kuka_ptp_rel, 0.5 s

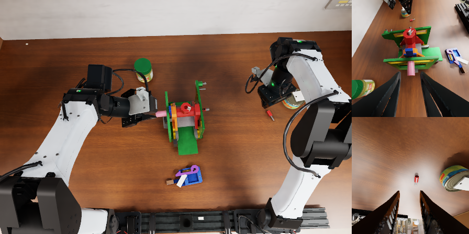R joints -5 125 104 -78 6 -29, 382 -305 83, -15 -10 -98, 40 -91 3, 39. L joints -4 94 68 -47 46 79, 330 103 162, 14 -74 -66, -99 -7 -14, 37. Camera 67 31 785, 36 0 -93, -2 -100 -1

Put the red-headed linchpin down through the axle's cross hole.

R: PTP_REL {A1 -0.93, A2 4.04, A3 2.85, A4 -0.96, A5 0.37, A6 0.25}
R: GRIP(40.5)
L: GRIP(38.0)
